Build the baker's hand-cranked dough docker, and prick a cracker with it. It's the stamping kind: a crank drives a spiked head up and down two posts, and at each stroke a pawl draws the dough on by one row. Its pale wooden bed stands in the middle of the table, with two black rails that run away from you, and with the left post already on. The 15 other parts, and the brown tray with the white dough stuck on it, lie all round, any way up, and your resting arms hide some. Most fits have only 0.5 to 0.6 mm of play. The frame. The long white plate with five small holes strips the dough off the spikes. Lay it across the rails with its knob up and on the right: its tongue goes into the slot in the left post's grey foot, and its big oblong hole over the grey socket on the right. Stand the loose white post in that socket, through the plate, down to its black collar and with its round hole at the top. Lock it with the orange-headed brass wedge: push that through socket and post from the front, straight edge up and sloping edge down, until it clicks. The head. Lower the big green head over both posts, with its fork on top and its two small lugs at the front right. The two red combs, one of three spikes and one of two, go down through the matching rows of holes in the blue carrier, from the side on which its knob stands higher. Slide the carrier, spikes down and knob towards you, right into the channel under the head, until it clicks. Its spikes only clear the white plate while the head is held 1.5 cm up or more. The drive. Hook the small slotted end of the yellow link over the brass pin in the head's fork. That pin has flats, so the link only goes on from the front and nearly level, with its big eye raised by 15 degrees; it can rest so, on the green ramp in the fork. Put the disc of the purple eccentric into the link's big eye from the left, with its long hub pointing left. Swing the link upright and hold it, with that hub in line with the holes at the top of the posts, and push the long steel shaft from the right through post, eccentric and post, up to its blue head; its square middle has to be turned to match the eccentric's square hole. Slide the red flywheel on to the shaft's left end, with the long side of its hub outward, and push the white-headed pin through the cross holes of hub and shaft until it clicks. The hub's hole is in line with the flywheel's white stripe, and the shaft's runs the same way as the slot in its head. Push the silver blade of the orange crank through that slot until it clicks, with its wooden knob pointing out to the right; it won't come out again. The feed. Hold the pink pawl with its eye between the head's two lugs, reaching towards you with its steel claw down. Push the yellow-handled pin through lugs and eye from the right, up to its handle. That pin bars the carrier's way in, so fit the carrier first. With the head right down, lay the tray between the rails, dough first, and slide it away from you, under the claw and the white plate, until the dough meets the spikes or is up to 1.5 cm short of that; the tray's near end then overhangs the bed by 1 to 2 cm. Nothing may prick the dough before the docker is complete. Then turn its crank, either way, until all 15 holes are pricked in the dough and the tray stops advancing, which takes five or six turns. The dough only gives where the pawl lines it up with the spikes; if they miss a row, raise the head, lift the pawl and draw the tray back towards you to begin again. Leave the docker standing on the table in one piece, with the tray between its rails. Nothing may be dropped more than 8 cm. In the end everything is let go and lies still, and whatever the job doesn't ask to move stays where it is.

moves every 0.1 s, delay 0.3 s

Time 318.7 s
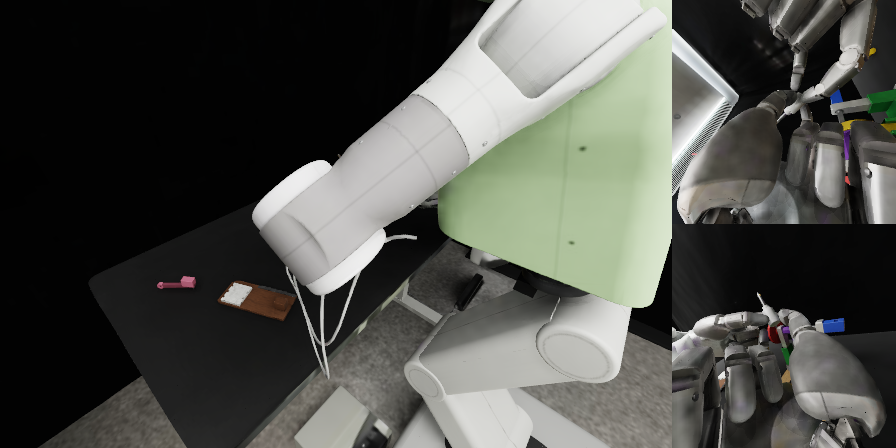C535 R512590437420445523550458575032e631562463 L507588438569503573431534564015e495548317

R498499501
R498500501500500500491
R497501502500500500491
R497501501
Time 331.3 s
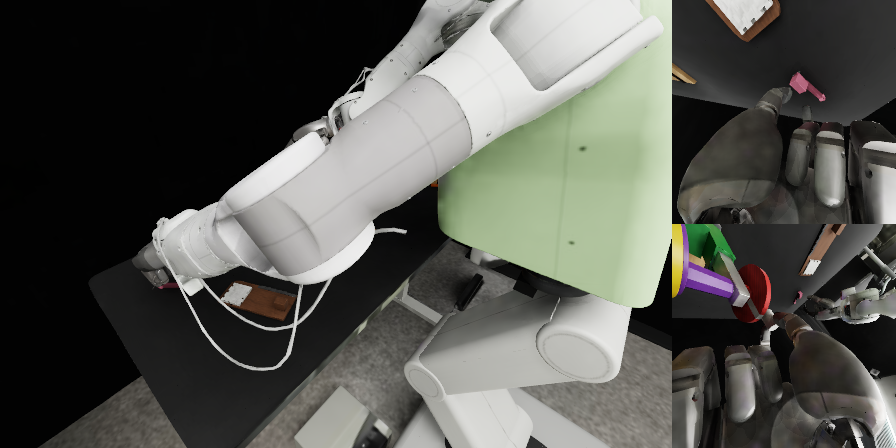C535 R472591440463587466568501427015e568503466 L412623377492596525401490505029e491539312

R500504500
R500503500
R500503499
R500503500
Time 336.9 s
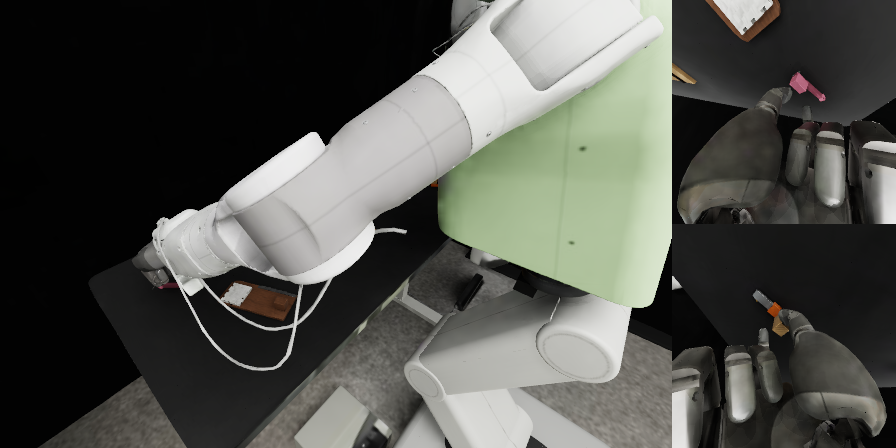C535 R596628513526597498489501401032e587500481 L412623377492596525401490505029e491539312

R499505500
R501505499
R501506499
R501505500501500500500
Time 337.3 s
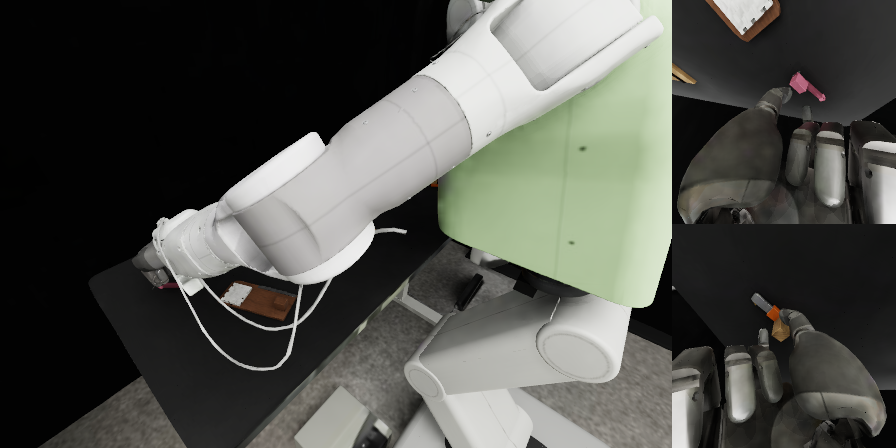C535 R596630513526597498489501401033e585504480 L412623377492596525401490505029e491539312

R500505500
R500505499
R501504500e493506496
R501503500e493505496
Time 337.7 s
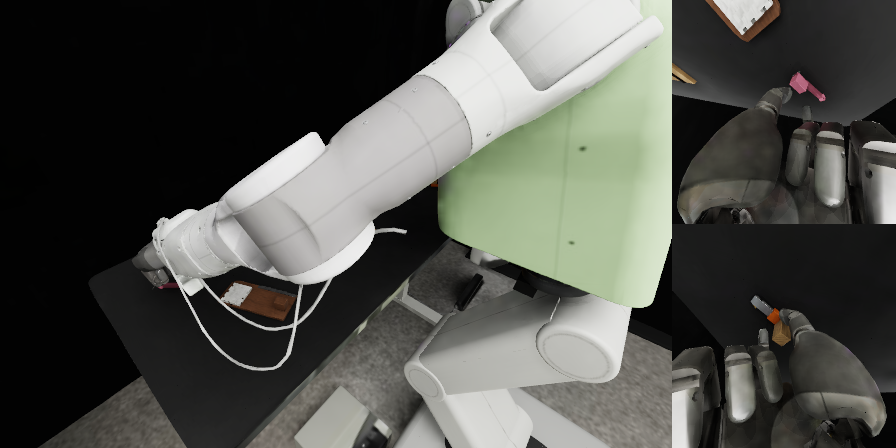C535 R597632513526597499490502401033e585506480 L412623377492596525401490505029e491539312

R499503499
R500504500
R500504500
R501503500
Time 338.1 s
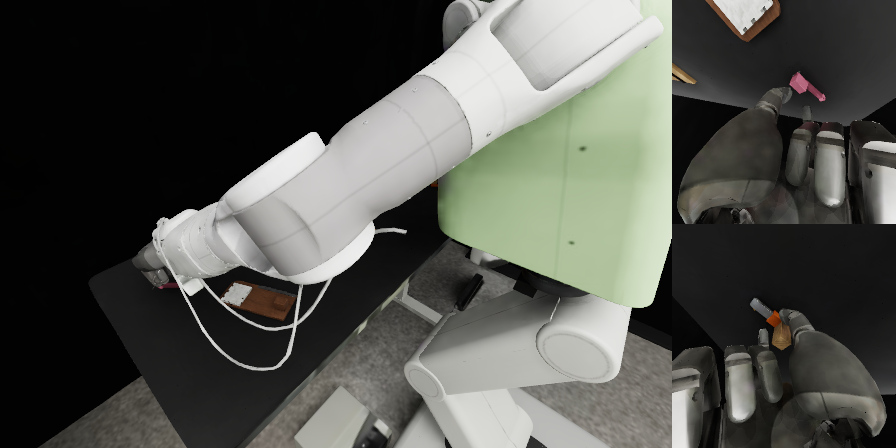C535 R597634513526597499490502401033e583508479 L412623377492596525401490505029e491539312

R501503500
R500504499
R500504499
R501503500
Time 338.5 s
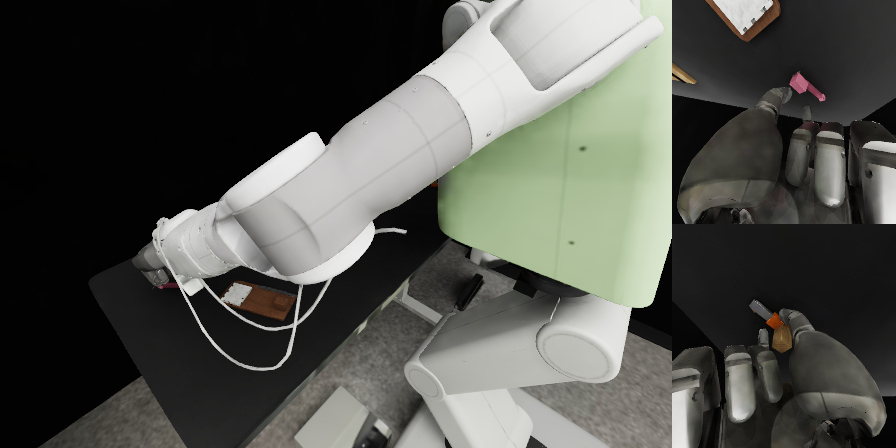C535 R597636513526597499490502401033e583509479 L412623377492596525401490505029e491539312

R501503500
R500503500e496504497
Re495503497
R500501499
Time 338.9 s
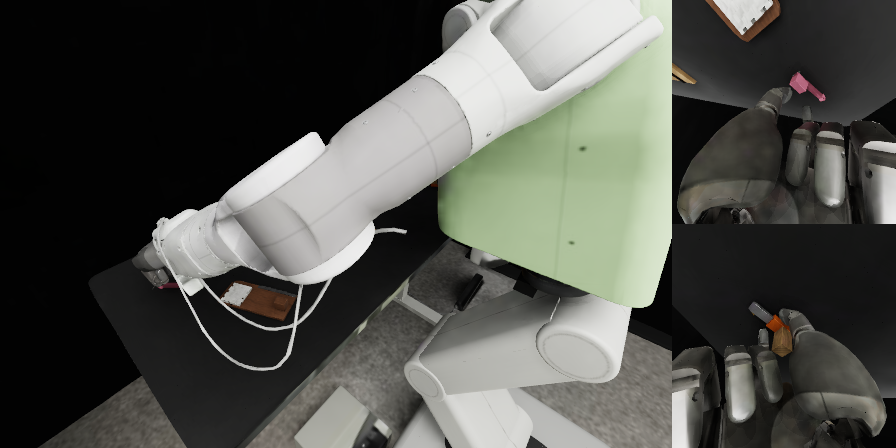C535 R597637513526597499490502401033e583511479 L412623377492596525401490505029e491539312

R500501500
R500501500
hold
hold
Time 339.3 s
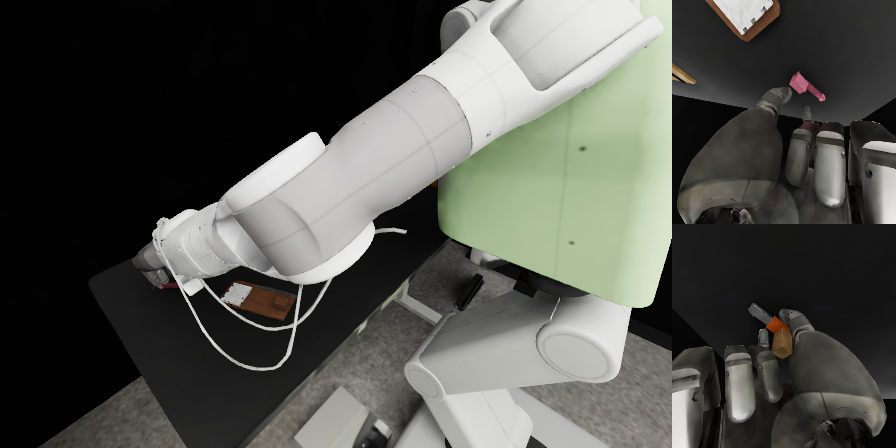C535 R597638513526597499490502401033e582512478 L412623377492596525401490505030e491539312

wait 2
R499501501500500501490
R498500502500500501490
R498500501500500500485
R498502501500500500490
R499501501500500500484
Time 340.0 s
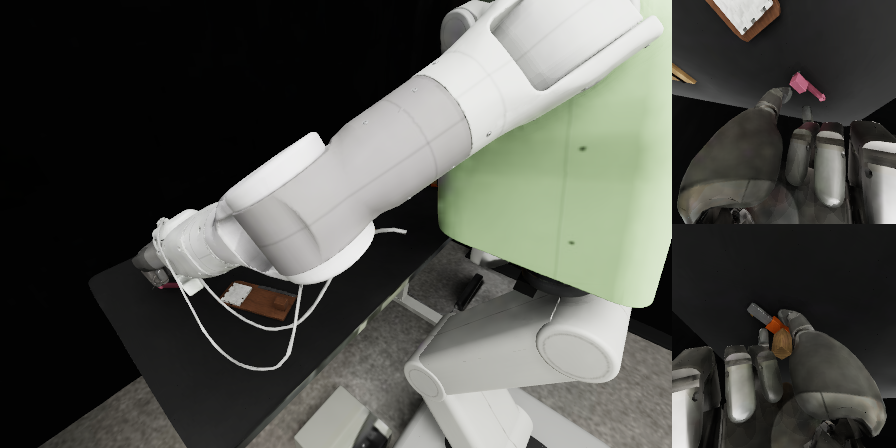C535 R597638513525597499490502401028e582512478 L412623377492596525401490505030e491539312

R500501499500500500486
R500500499500500500486
R500500499499500500486
hold
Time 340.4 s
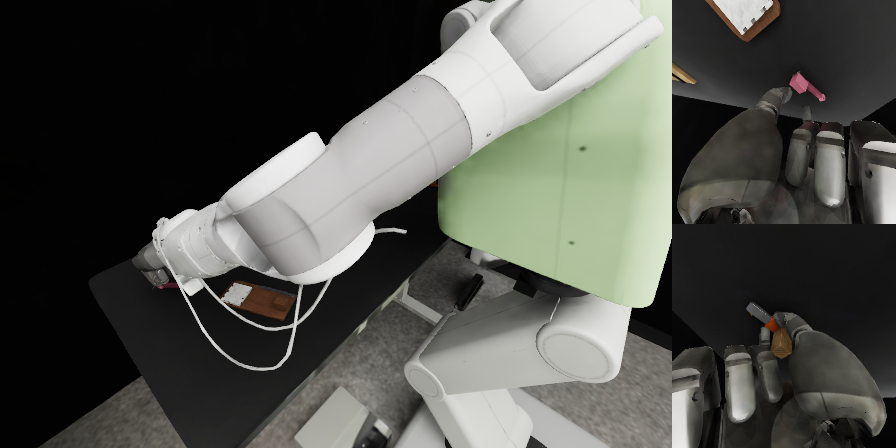C535 R597638514525597500489502401017e582512478 L412623377492596525401490505030e491539312

hold
hold
R500493500
R500486500
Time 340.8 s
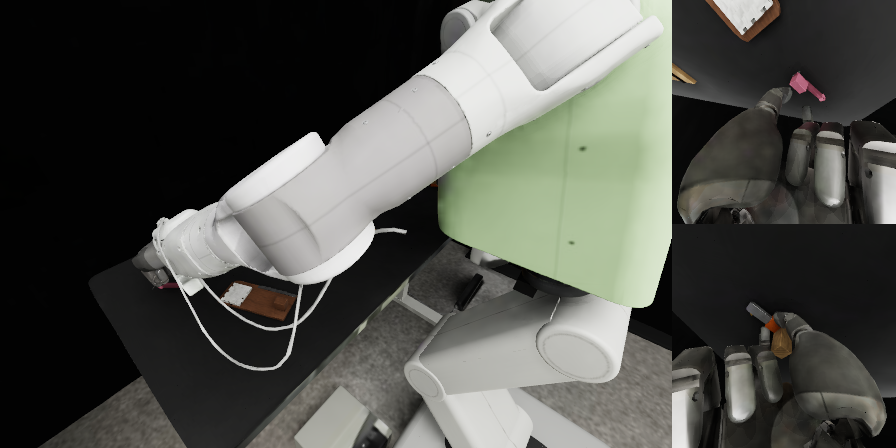C535 R597638514525597499489502401017e582511478 L412623377492596525401490505030e491539312

R499477501
R499471501
R499475502
R499481501
R499490500
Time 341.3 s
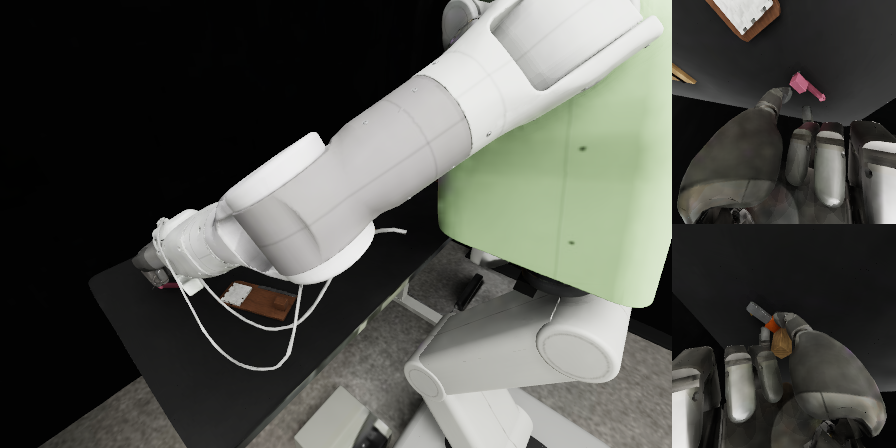C535 R597631513525597498489501401017e582505478 L412623377492596525401490505030e491539312

R499497501
hold
hold
R494501497499499502490e500500500
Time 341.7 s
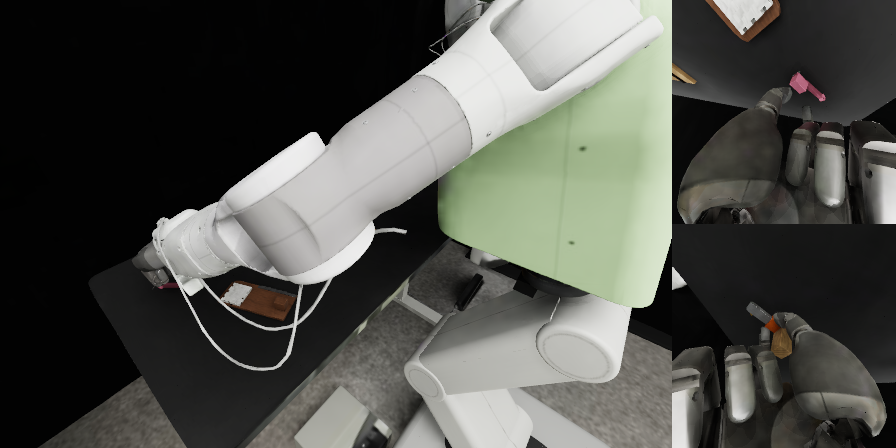C535 R597624514525597499489501401017e582498477 L412623377492596525401490505030e491539312

R478503486496499508490e503497501
R456504474492498516490e508494504
R437499465490497524490e512491505
R422488459489496529490e514489506
R411474456489495533490e517488506
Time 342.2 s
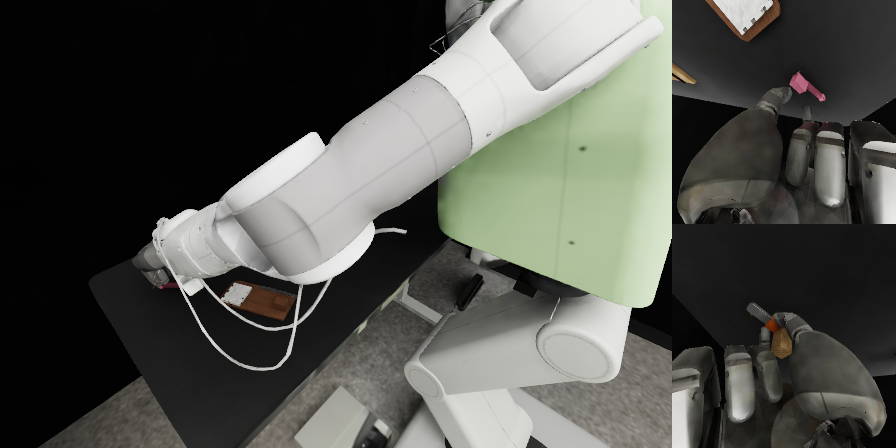C535 R589625509516599494491495400017e583497478 L412623377492596525401490505030e491539312

R408458457490494535490e518487506
R411443460491494536490e519487505
R419432464493494535490e519488505
R433429470496494532490e518490504
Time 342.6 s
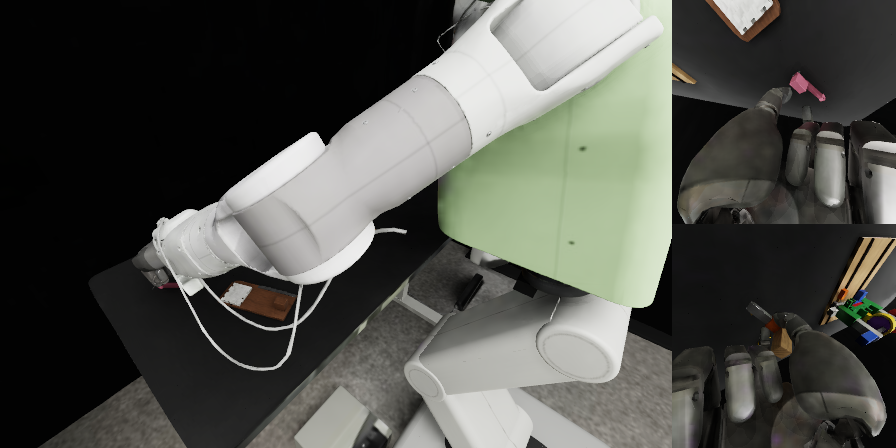C535 R553617490471593477506477403017e589493480 L412623377492596525401490505030e491539312

R449434477497495527490e515492503
R466447484498497520490e511494502
R482468491499499511490e507496501
R494489497500500504490e503499500
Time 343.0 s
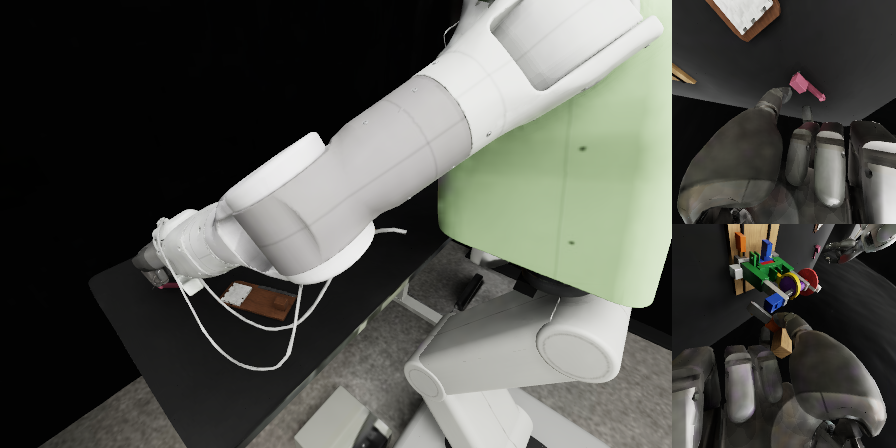C535 R520588474433565464528477407017e597488482 L412623377492596525401490505030e491539312

R499498500
hold
hold
hold
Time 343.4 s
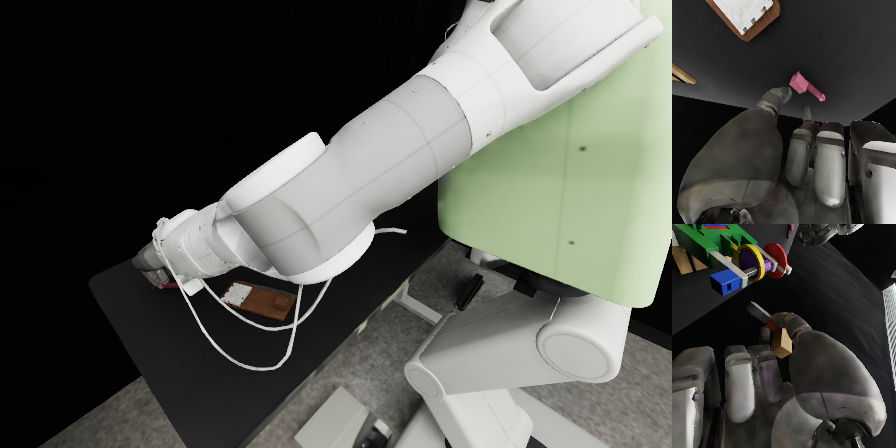C535 R513577470425554461533480408017e599487483 L412623377492596525401490505030e491539312

R498500497499498501490e500502501
R491500489497495503490e500510503
R483499478495492506490e501521507
R479499472493489509490e503532509
R478499473493488512490e506539509
R481498478494489513490e510544508
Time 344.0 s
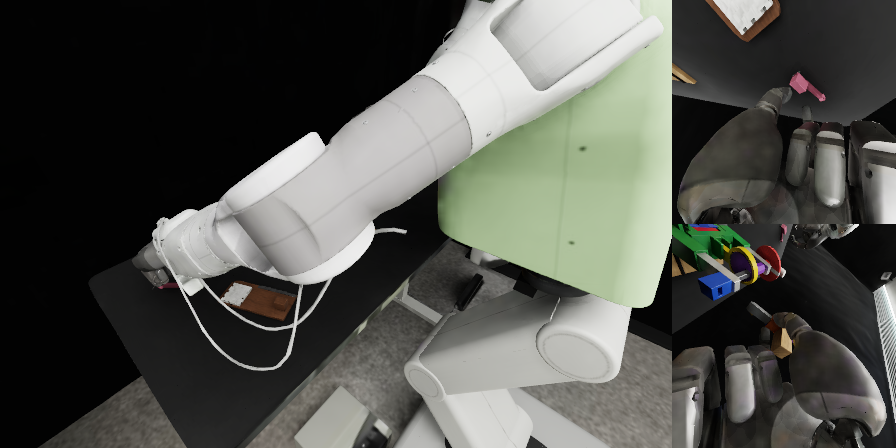C535 R510576466425549456539479411017e599491484 L412623377492596525401490505030e491539312

R486500487495490512490e515546506
R492504499497492511490e519546503
R499509509500495509490e522543500
R506516518502497506490e524539498
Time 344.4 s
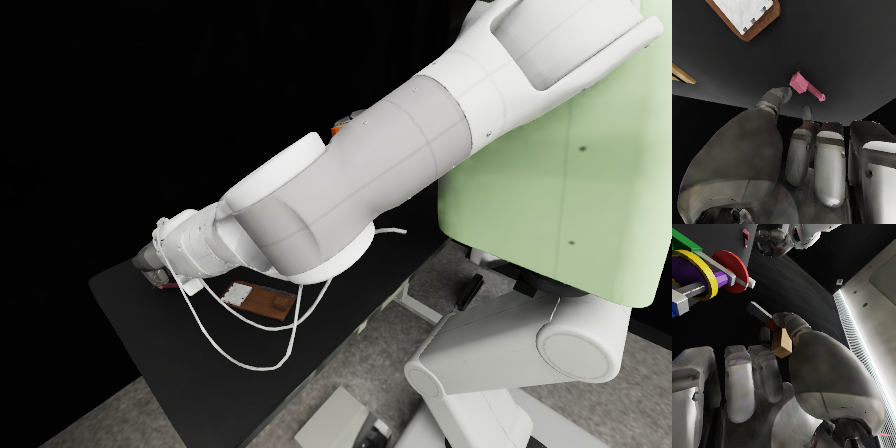C535 R500574455428530438559481422017e603507487 L412623377492596525401490505030e491539312

R512522525503499503490e525534496
R516525527505501501490e524528495
R517525525505501499490e521521495
R516522520504501498490e516515495
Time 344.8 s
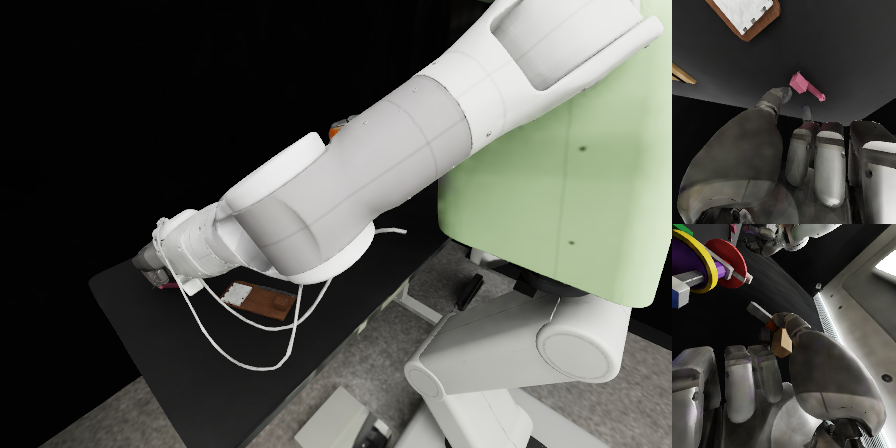C535 R500578460429522433567490427016e612525487 L412623377492596525401490505030e491539312

R510514512502501498490e510508497
R504506505e503503499
hold
hold
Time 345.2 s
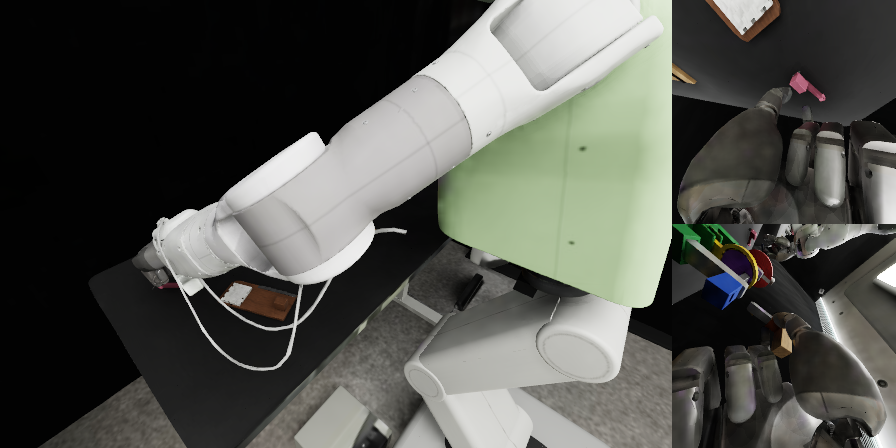C535 R506587470429527435566495425016e619534485 L412623377492596525401490505030e491539312

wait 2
R500501500501500501490
R501503500501501502490
R501503500500501502490
R500504500500501503490
